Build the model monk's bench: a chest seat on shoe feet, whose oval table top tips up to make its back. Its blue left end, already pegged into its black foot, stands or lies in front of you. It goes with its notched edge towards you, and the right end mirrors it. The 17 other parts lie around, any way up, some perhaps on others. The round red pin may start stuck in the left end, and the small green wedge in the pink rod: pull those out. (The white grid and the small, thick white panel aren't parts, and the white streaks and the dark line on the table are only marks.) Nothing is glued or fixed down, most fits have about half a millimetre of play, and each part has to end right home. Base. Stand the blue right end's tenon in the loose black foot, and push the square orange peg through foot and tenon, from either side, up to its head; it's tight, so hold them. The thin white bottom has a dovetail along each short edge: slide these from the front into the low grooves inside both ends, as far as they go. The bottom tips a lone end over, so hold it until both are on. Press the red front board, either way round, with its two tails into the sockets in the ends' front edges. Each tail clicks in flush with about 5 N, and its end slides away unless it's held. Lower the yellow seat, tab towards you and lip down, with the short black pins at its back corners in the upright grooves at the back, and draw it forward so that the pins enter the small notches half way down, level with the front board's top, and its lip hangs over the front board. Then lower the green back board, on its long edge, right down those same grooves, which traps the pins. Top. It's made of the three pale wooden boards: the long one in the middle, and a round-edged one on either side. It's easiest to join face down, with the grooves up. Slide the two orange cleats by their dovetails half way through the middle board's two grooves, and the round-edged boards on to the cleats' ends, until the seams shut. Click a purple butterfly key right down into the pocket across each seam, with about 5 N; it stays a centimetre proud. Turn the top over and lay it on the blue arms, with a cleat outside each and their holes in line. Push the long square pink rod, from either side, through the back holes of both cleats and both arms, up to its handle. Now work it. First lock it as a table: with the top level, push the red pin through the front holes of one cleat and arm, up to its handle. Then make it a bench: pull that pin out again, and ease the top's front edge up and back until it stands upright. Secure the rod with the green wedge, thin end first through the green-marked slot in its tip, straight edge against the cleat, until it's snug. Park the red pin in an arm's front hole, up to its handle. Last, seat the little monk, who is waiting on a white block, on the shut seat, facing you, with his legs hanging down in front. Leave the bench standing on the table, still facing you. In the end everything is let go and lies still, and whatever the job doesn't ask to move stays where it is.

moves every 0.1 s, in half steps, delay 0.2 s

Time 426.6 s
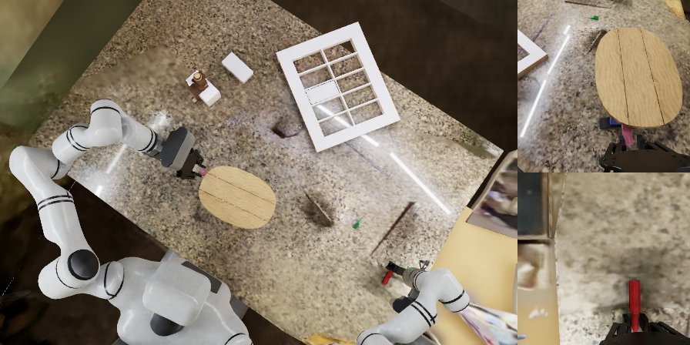C583 R611791213500600500416500555019e568704182 L464756286545587479458500409022e382705284

R500500500501500501481
R500500500501500501481
R499500501501500499491
R499500504501500499492
R500500500500500500492
